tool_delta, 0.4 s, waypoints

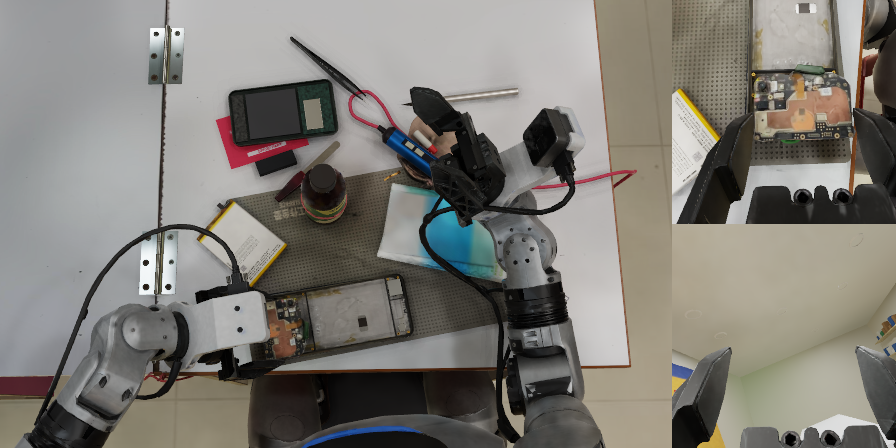R 82 659 237, -56 -80 22, -15 36 92, 83. L -73 873 82, 72 68 11, 19 -4 -98, 67. Camera 905, 0 97 23, 100 0 0

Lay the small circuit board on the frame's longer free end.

R500500500500500500501 L508498497500503504489
